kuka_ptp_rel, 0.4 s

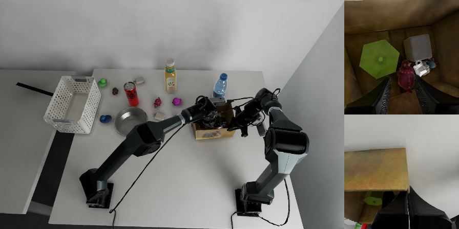R joints -8 101 -65 28 68 63, 287 -244 92, -7 42 -90, -99 -12 3, 3. L joints -56 143 -131 4 64 -57, 318 -161 59, 23 -23 -95, -4 -97 22, 41. Camera -167 -8 939, 52 3 -85, 5 -100 -1

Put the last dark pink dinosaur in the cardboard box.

R: PTP_REL {A1 0.04, A2 0.03, A3 0.09, A4 0.03, A5 -0.13, A6 -0.03}
R: GRIP(0.0)
L: PTP_REL {A1 0.62, A2 -3.85, A3 0.63, A4 0.59, A5 5.92, A6 4.30}
L: GRIP(40.7)
